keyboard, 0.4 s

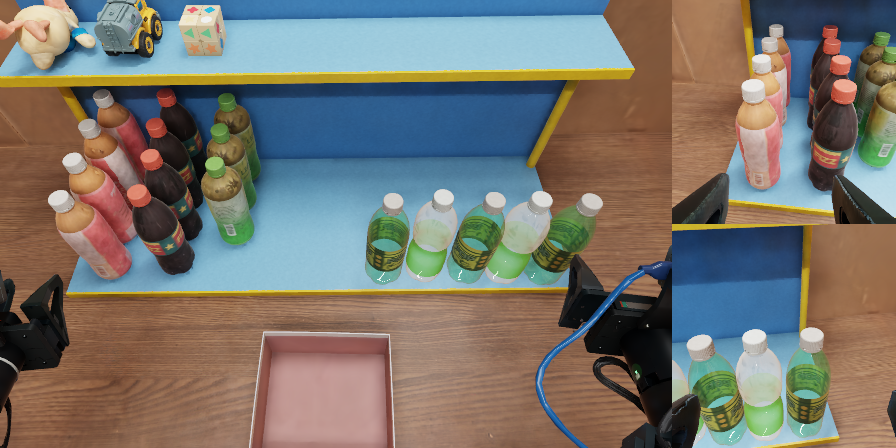R 310 445 239, 12 24 96, 99 -1 -12, 92. L -353 465 231, -10 28 96, 99 0 10, 50. Camera 741, -1 83 56, 100 1 0

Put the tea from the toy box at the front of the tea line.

-
